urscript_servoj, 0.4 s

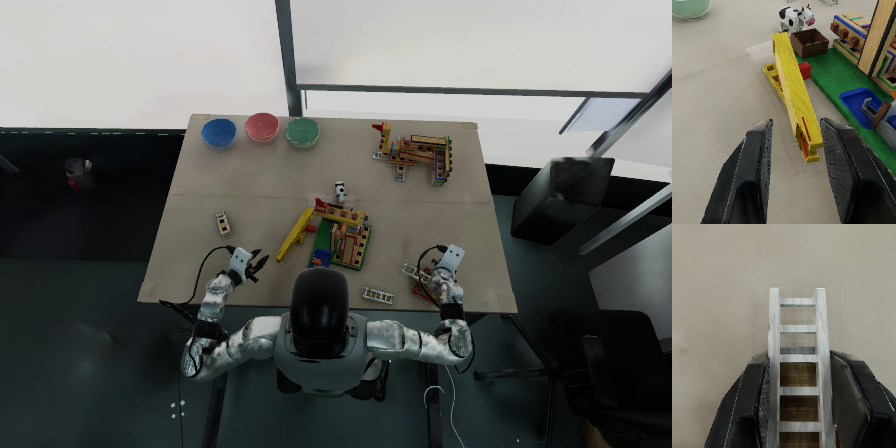R joints -2 -66 -5 -3 93 37 -39, 287 -370 51, 62 -36 -70, -50 -87 1, 31. L joints 23 56 29 -31 -52 24 -30, 256 198 133, 79 -54 -30, -57 -82 1, 27. Camera -180 -18 1139, 48 0 -88, 4 -100 2
servoj([-0.0324, -1.1444, -0.0811, -0.0527, 1.6300, 0.6412, -0.6762]) # right
rq_move(158) # right
servoj([0.4070, 0.9803, 0.5004, -0.5446, -0.9049, 0.4184, -0.5271]) # left
rq_move(171) # left

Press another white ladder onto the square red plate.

servoj([-0.0064, -1.1304, -0.0843, -0.0850, 1.6232, 0.6224, -0.7006]) # right
rq_move(255) # right
rq_move(167) # left
